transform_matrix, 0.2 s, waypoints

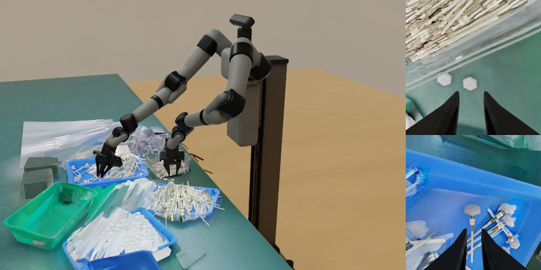R 666 -6 46, 40 12 -91, 86 28 42, 15. L 369 64 38, -3 -9 -100, -96 28 0, 26. Base. Camera 779 1713 833, -29 -89 -34, -95 31 0
right matrix: -0.305 0.864 0.402 0.666 0.952 0.280 0.122 -0.006 -0.007 0.420 -0.908 0.046; gripper: 0.015
left matrix: -0.277 -0.960 -0.030 0.369 -0.956 0.279 -0.094 0.064 0.099 0.003 -0.995 0.038; gripper: 0.026
base: 0.000 0.000 0.000

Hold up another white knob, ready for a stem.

right matrix: -0.301 0.869 0.393 0.648 0.954 0.275 0.122 0.005 -0.002 0.412 -0.911 0.043; gripper: 0.016
left matrix: -0.276 -0.961 -0.032 0.370 -0.956 0.278 -0.091 0.062 0.096 0.006 -0.995 0.035; gripper: 0.028
